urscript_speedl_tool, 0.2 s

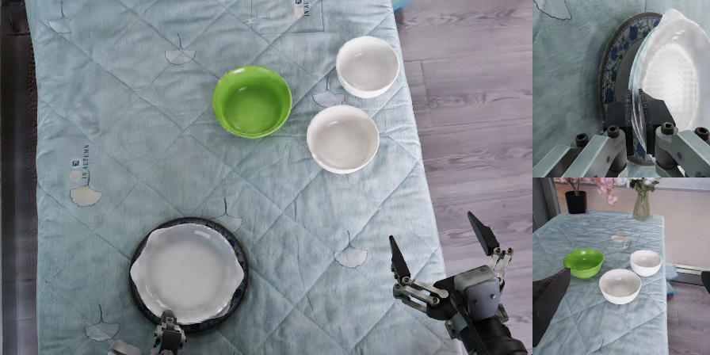R 198 946 295, -28 25 92, 95 -2 30, 100. L -141 1161 223, -7 72 70, 26 -66 70, 7. Camera 1208, 0 94 35, 100 0 0

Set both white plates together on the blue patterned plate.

speedl(in_tool([0.000, 0.000, 0.000, 0.00, 0.00, 0.00]), a=5) # right
rq_move(0) # right
speedl(in_tool([-0.006, -0.010, 0.028, 0.00, 0.00, 0.00]), a=5) # left
rq_move(255) # left
